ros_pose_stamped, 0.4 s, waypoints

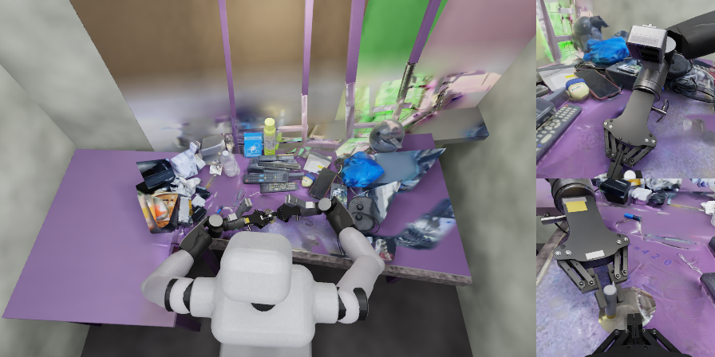R 444 -19 11, 3 88 -48, 100 -3 0, 0. L 416 2 39, 35 -86 -38, -91 -40 8, 13. Camera -127 -18 1342, 50 3 -87, 5 -100 0
right_pose: {position: {x: 0.4443, y: -0.0189, z: 0.0105}, orientation: {x: -0.617, y: -0.598, z: -0.367, w: 0.355}}
right_gripper: {position: 0.0000}
left_pose: {position: {x: 0.4157, y: 0.0025, z: 0.0393}, orientation: {x: 0.707, y: -0.433, z: 0.449, w: 0.333}}
left_gripper: {position: 0.0132}

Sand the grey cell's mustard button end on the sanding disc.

right_pose: {position: {x: 0.4446, y: -0.0188, z: 0.0113}, orientation: {x: -0.618, y: -0.598, z: -0.366, w: 0.355}}
left_pose: {position: {x: 0.4136, y: 0.0055, z: 0.0343}, orientation: {x: 0.712, y: -0.439, z: 0.435, w: 0.333}}
left_gripper: {position: 0.0000}
